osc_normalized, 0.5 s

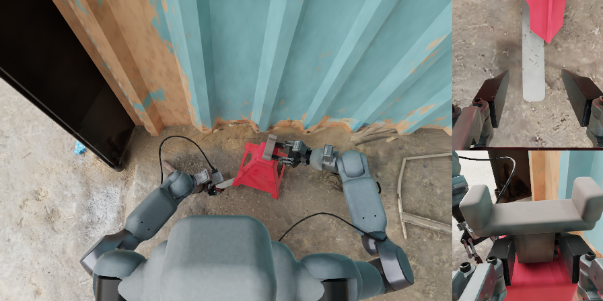R 441 -157 288, 27 90 -34, 95 -30 -3, 39. L 365 17 44, 20 -50 -85, -92 -38 1, 51. Camera 46 -10 1537, 30 1 -95, 1 -100 0

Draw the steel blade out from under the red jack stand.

[-0.003, 0.002, -0.003, 0.004, -0.004, 0.000, 1.00, -0.002, -0.003, 0.000, 0.000, 0.000, 0.000, -0.01]
